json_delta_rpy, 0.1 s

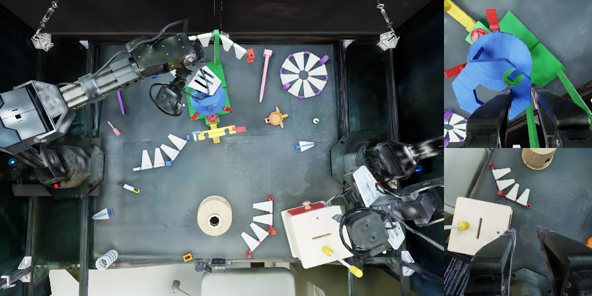R -109 -246 300, -23 48 -85, 90 44 0, 24. L 225 57 159, 1 0 -100, 56 83 0, 21. Camera -20 6 857, 9 -2 -100, -1 -100 2

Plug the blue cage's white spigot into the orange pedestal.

{"left": {"position": {"x": 0.4, "y": -0.1, "z": -2.8}, "grip": 0.00}}
